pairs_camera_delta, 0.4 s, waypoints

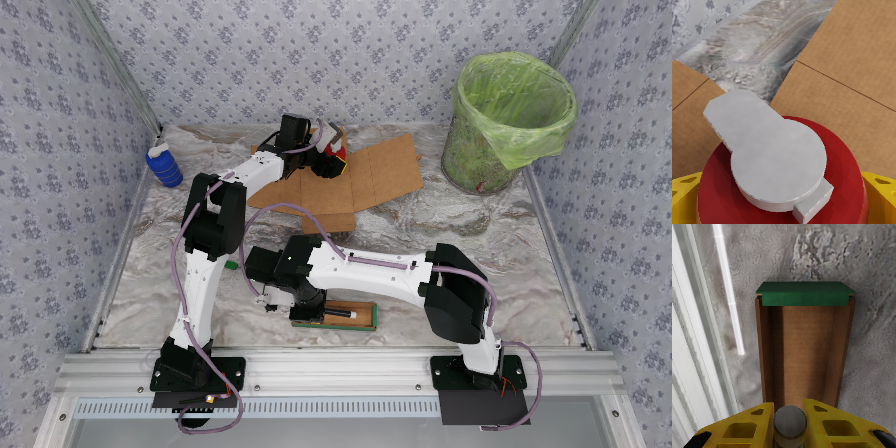R -51 184 779, 4 52 85, 7 -85 51, 13. L -7 -193 1019, 66 -13 74, 62 66 -43, 70. Camera 853, -1 -50 -87

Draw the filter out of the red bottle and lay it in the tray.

R: position x=+5 y=+0 z=+3 rotation rx=+0.4 ry=+1.8 rz=-1.0 grip=-13 | L: position x=+0 y=-3 z=+4 rotation rx=+1.0 ry=-1.5 rz=-0.4 grip=-11
